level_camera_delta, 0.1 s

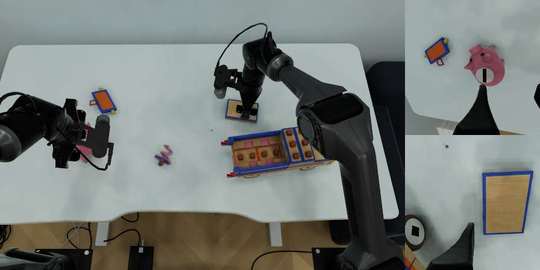R 135 788 448, 3 100 -1, 20 0 98, 86. L -280 666 283, -6 97 25, -8 24 -97, 59. Camera 854, 1 92 40, 100 -1 0

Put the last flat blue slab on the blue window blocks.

R492505505501497503499 L500500500500500500500
